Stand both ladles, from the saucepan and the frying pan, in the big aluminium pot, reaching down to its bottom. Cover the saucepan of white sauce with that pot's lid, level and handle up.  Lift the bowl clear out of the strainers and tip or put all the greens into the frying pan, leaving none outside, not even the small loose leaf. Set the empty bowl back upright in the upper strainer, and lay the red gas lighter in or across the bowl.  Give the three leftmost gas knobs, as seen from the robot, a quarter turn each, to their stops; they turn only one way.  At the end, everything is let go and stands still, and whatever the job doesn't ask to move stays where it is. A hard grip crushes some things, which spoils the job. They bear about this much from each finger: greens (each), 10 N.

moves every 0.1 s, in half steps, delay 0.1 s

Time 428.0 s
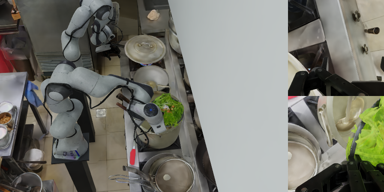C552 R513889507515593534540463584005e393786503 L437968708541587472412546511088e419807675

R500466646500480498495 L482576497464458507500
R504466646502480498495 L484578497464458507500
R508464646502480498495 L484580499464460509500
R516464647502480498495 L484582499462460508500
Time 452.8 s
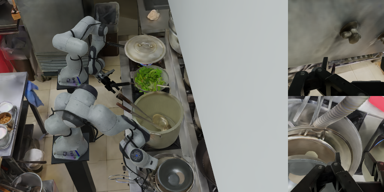C552 R494947468518594528456482588046e415797473 L440999677572540444467448421089e401889722

R440534554480444495500 L492476492508492508500
R442538552480444493500 L492466506508492508500
R444540554480444493500 L493458516508492508500
R446544556480444491500 L493452530508492508500
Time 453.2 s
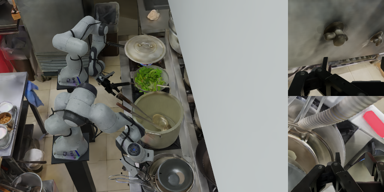C552 R487952476514596525433490574045e416797474 L440999670573540444468448421089e402888722

R449550562482444491500 L492450538508492508500
R451554566484444491500 L490454544508494508500
R453556568486444491500 L490456546508494508500
R453558568486444491500 L490462544508492508500
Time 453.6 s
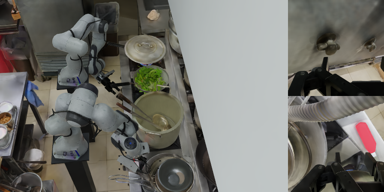C552 R480958484511597521415498553045e419799474 L441999671573539444467448421089e403883723

R451560566486444489500 L490466542508492508500
R451558564488446492500 L488470542508492508500
R453556562490450492500 L488474542508492508500
R460548554490456492500 L488478542508492508500
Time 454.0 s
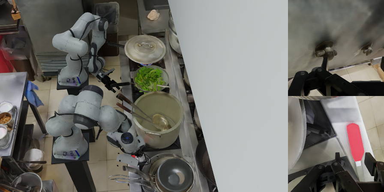C552 R473966493510598519405504529045e426803474 L441999672573539444467448421089e403879724

R466540547492462492500 L488480542508492508500
R473530535494472494500 L488484540508492508500
R479520525496480496500 L488486540508492508500
R485512515496486498500 L488490540506492508500
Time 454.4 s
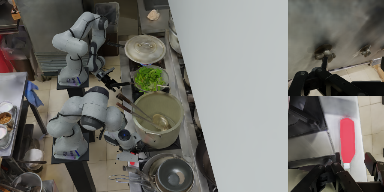C552 R470971498510598517401507515045e432807475 L441999672573540444467448421089e403877724

R490506510498490498500 L488492538506492508500
R492504508498492498500 L488494538506492508500
R494502508498494498500 L488494538506492508500
R492502508 L489492534506492508500
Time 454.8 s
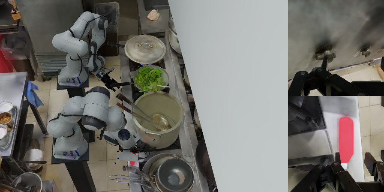C552 R469971498509598517401507513045e433807475 L441999674573541445469449420089e403876724

R494502508 L491492526504494506500
R492502508 L493494514
R492502508 L498498504
R494502506
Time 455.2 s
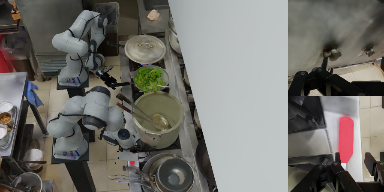C552 R469971499510598516401508510045e433807476 L440999678573544448472450418089e402873725

R498502504 L502506496
L502506496
L502506496
L502506496
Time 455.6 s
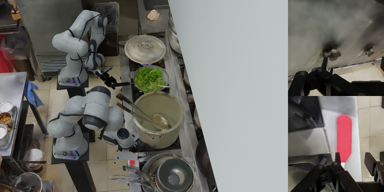C552 R468972499510598516401508511045e433808476 L440999677573544448473450418089e402872725

L502506496
L502506496
L502506496
L502506496
R508520502502500502500 L516510497
R516540503502502504500 L532512497
R520556505502502508500 L542516498
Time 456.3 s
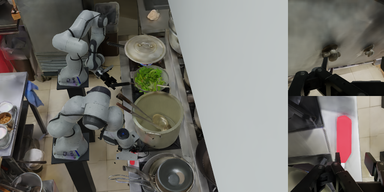C552 R468973499509598516401507511045e436810476 L442999677573544448472450418089e403873724

R524566509502502508500 L544520498
R521566513502500508500 L532524495
R518562513502500508500 L518526493
R514552509502500508500 L508530492
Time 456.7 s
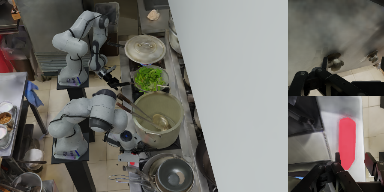C552 R470981501506598517401504511045e441815476 L446999675573544448472450418089e405874723

R512544504502502508500 L504532492
R510534502502502506500 L502532494
R508528502502502506500 L504534496
R506520502 L504532494
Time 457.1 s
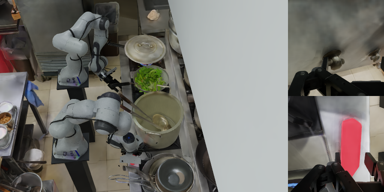C552 R471986501504598517401502512045e446821476 L446999674573544448472449419089e405877723

R504514502 L506530492
R504510502 L507526484
R504506502 L507524480
R504504500 L505518482
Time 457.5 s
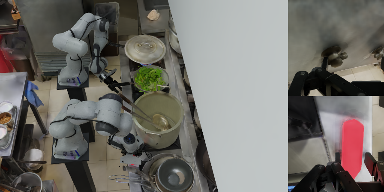C552 R471988501504598517401501512045e447822476 L446999673573545448474449418089e405880722

L507518480
L507518476
L507516476
L507518474e515522487
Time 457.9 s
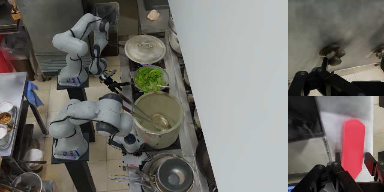C552 R472988501503598518401501512045e447823476 L446999672573545449474449418089e406882722

L507518472500504496500e517524487
L507514474500506496500
L507510476500506496500
L507504480500506494500
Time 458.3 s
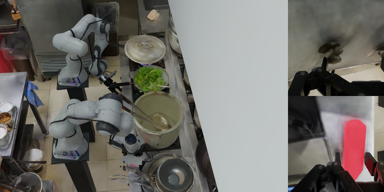C552 R472988501502598518401500512045e447823477 L446999671573546449475449418089e406883721

L507500480500504494500
L507500482500504494500
L507500482500504494500
L507498482498504494500
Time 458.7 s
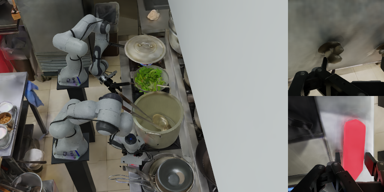C552 R472988501502598518401500513045e447823477 L446999671573546449474450417089e407884721

L507498482498504496500
L507496484
L505494484
L505494484
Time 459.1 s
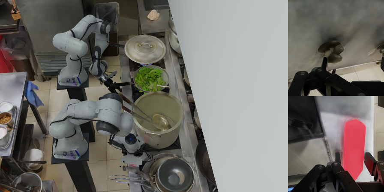C552 R472988501502598518401500512045e447823477 L447999671573546449474450417089e407885720

L505492484
L505492484
L505492484
R498498500500500500460 L505492484
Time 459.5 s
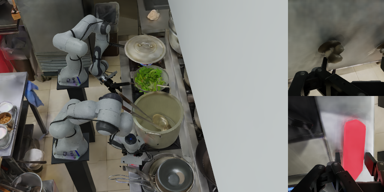C552 R472989501502598517401500512045e447823477 L447999671573546449473450417089e407885720

R498498500500500500460 L505492484
R500498500500500500460 L505492484
R500498500500500500465 L505492484
R498498500500500500465 L505492484
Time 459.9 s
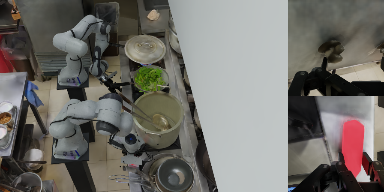C552 R472989501502598517401500512035e447822477 L447999671573546449473450417089e407885720

R498498500500500500465 L505492484
R498498500 L505492484
R500498500 L505492484
R498498500 L505492484
R498498500 L505492484
R498484498 L505492486
R496468496498500496490 L502494488
R492428490498498488490 L500498494
R489390486499494480490 L498502500
R483376483499482472490 L490506506
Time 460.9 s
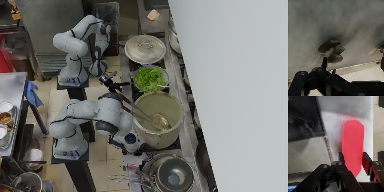C552 R472985501505598517401503512035e443819476 L447999671573546449473450418089e407885720

R475376483499470466490 L481510513
R477384477495462466490 L469510517
R485394477493458468490 L457510522
R511398464489456474490 L449508514
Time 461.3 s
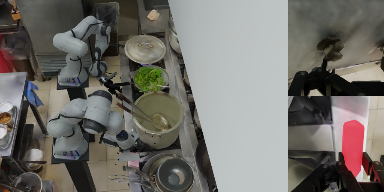C552 R470969499517597519402518495035e431808472 L445999669573544448472450418089e407888719

R538396451483454477490 L448506508500498502500
R567402429476460489490 L465502481500494504500
R586410411472464501490 L482496457500488508500
R608424400470476511490 L494490442502484512500
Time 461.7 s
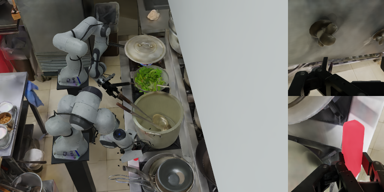C552 R477958491520597516406524474035e420800473 L441999665572544447472448419089e407890719

R624436397469484515490 L503490436503480516500
R632448399473492517490 L505488434503480518500e506488500
R636462401477500519490 L504488438503482520500e510488498
R636472401485510521490 L500490438503482520500
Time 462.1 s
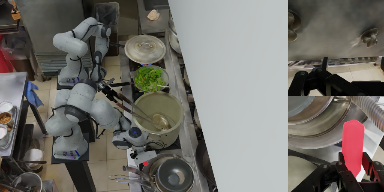C552 R493949476510599503407511465035e417796479 L443999651574549454483447417089e409891718

R636482395489518522490 L501490436503484520500
R636492391499526518490 L502480444501486520500
R637502385507534516490 L504468452501486518500e522472495
R633510389518542511490 L503452480501490514500e524452501
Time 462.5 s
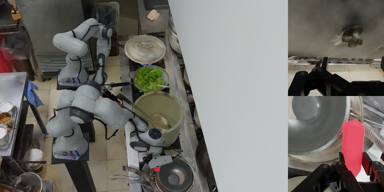C552 R511942460499600501403499476034e424802475 L445999637573555460494446416089e412892715

R626514393526548507490 L500440502502494510500
R618520405526546501490 L501432526502496506500
R610526410526544499490 L504426544502496504500
R597532424518536499490 L504430550504494504500e509412518
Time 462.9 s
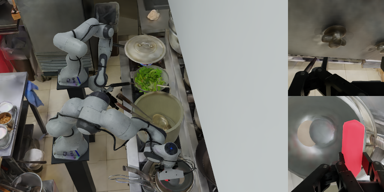C552 R525942449499599512400500495034e431810467 L445999634572557460496446416089e414889715

R589538438512530500490 L504436548502494504500e509416514
R572536455506522500490 L502444542502494504500
R557532466502516502490 L501454536
R539522478500512502490 L501464534
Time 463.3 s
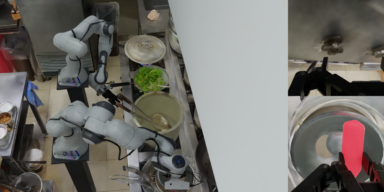C552 R534946442502598518400501505034e436819461 L445999637571558460496447415089e415883716

R525514483500508502490 L501470532
R517510485498508502490 L501474530
R511508484498506502490 L501476530
R509508484498506502490 L501476530
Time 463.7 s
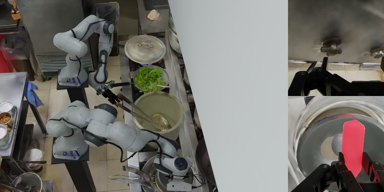C552 R536947442502598518400501506034e438822460 L445999637571558461497447415089e416881716

R509508484498506502490 L501478530
R509508486498506502490 L501482526
R506508490 L499488520
R504506494 L500496510
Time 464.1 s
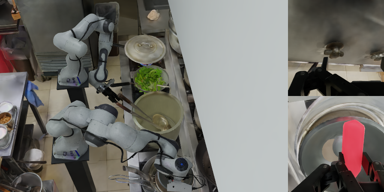C552 R537947440502598518400500509034e438823460 L446999640571559462498447415089e416878717

R502504496
L500506496
L500508496
R496498498 L500508496
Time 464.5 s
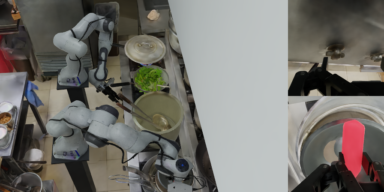C552 R538948440502598518400500509034e439824460 L445999641571559462499447415089e416876717

R496498500 L500508496
R496498500 L500508496
R496498500 L500508496
R496498500 L500508496
R496498500 L500508498
R496498500 L502508500
R496498500 L502506502
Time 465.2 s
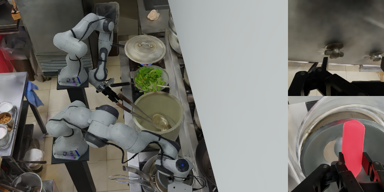C552 R538948440502598518400500509034e439824460 L445999640571559462499447415089e416877717

R496498500 L502504502
R496498500
R496498502
R496498502
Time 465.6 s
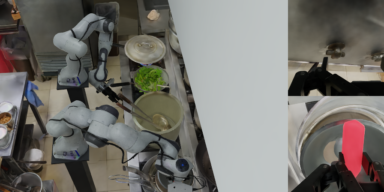C552 R537948440501598517400500509034e439824460 L446999641572559463499447415089e416878717

R496498502
R496498502
R496508500 L516502497
R496518498 L532504495
R496526496 L542510494
R498534494 L544514492
R502536492 L529522485
R506540492 L517526481e537514469
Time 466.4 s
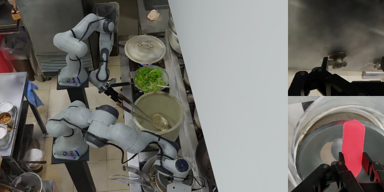C552 R536950440500598518400498509034e439824460 L452999641574557464499447415089e416879716

R510538492 L505530478500504504500e539516466
R512536490 L503530476498506504500
R514532491 L501530478
R516530491 L503532482
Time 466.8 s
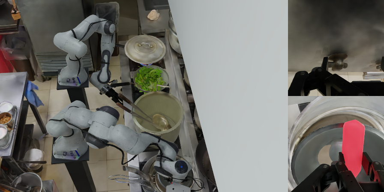C552 R535953439500598518400498509034e439825459 L453999638572558463498448415089e419881714

R516524493 L501530484
R518522493 L501528482e535520465
R518520493 L503524478e540516462
R518518493 L501520474
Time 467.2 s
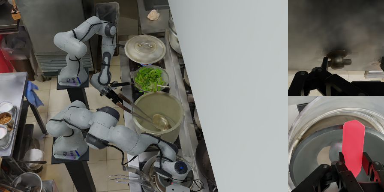C552 R535954439500598518400498509034e440826459 L453999637573558463498448415089e421884711

R518518493 L503516474
R518518493 L503514474
R516516493 L505514476e538508461
R512512494 L505510478e538504461
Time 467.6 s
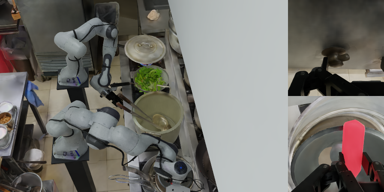C552 R536956439501598517400500509034e440827459 L453999635572559463499448414089e424886708

R510506494 L503510478
R506502496 L503510478
L503506480
L505504482e525500473
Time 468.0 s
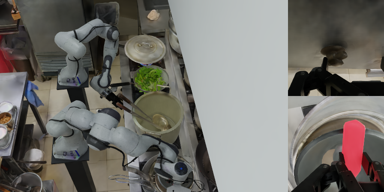C552 R537956438502599517400501509034e441828458 L452999635572559463498449414089e425886706

R498502502 L505502484e523500475
R496502502 L505502484
R496502502 L505502484
R496502502 L505500484
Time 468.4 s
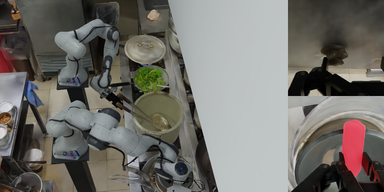C552 R537956438502599517400501509034e441828458 L453999635572559463499448414089e426887705

R496502502 L503500484
R496502502 L503498486
R496502502 L503496486
R496502502 L502494488
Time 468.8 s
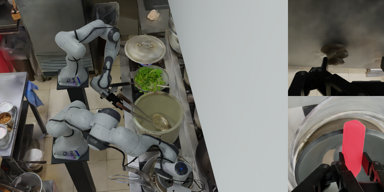C552 R537956438502599517400501509034e441828458 L453999634572559463499447415089e428887704

R496502502 L502492488
R496502502 L502492488
R496502502 L502492488
R496502502 L502492488
R496502502 L502492488
R496502502 L502492488
R496502502502500502526 L502492488
R496502502502500502526 L502492488
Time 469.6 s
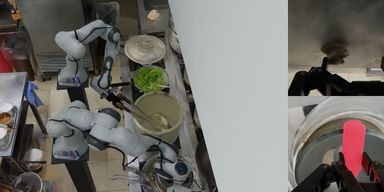C552 R537956438502599517400501509034e441828458 L453999634571559463499447415089e428887703

R498502502502500502526 L502492488
R502500500500500500520 L502492488
R508490498500500498507 L502492488
R512484496 L502492488
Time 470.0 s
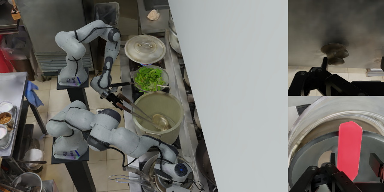C552 R535959439500598518400498508060e441829458 L453999634571559463499447415089e428887703

R512482496 L502492488
R510486500 L502492488
R504490502 L502492488
R500492504 L502492488
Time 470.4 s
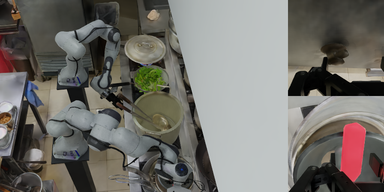C552 R537957438501598517400500508060e441829458 L453999634571559463499447415089e428887703

R496494504 L502492488
R496496504 L502492488
R494484504 L502494490
R494472504 L500496492
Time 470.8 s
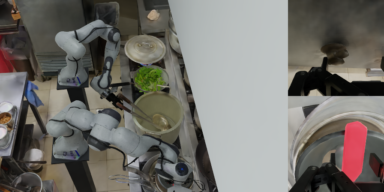C552 R538956438501598517400500508060e441828459 L453999634571559463499447415089e428887703

R488438500 L498504498
R482408495 L496510506e509506486
R467384485 L484516511e509510486
R449370478 L473520517
